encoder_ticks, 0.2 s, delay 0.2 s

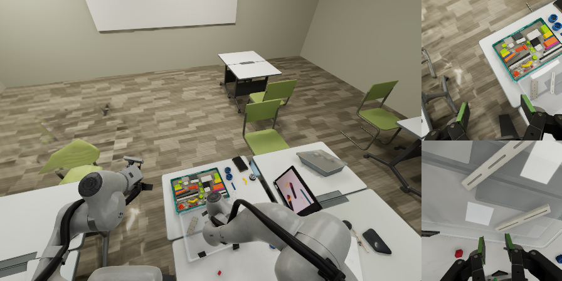R joints 42 2 3 -150 3 137 1, 251 -47 65, -21 -16 -96, 68 -73 -2, 38. L joints 5 -63 5 -160 1 126 11, 351 356 395, 49 -1 -87, -2 -100 -1, 88. Camera -55 5 1137, 70 4 -71, 7 -100 1
2529,2072,2079,340,2078,3608,2060,38,2102,1332,2109,232,2055,3482,2170,88

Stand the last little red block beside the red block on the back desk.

2667,1982,2171,198,2131,3667,2115,38,2102,1332,2109,232,2055,3482,2170,88
